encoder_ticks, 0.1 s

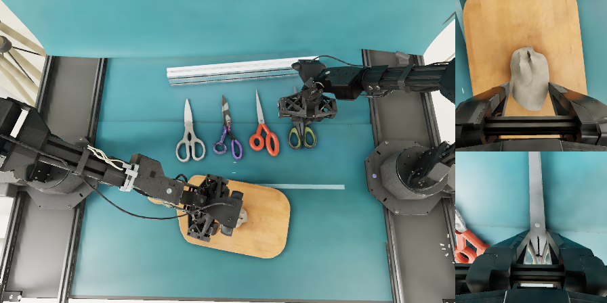R joints -35 10 37 8 43 48, 165 -198 16, -6 5 -100, 2 -100 -5, 21. L joints -13 14 27 -1 19 4, -107 18 50, -12 -48 -87, -96 29 -2, 53. Camera -168 2 806, 29 1 -96, 2 -100 -1
1654,2162,2467,2144,2536,2593,21,1896,2210,2358,2040,2259,2097,53

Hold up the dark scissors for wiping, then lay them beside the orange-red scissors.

1659,2167,2468,2139,2530,2588,0,1896,2210,2358,2040,2259,2097,13
